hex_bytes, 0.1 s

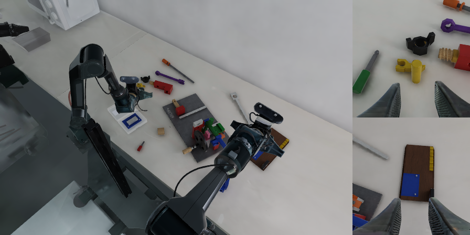R 266 637 383, 46 74 49, 75 -2 -66, 29. L -188 850 783, 9 49 86, 100 -3 -8, 36. Camera 907, 0 81 58, 100 0 0

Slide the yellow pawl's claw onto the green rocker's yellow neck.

800800800800800800B1B7FC7FF874800800800A1E
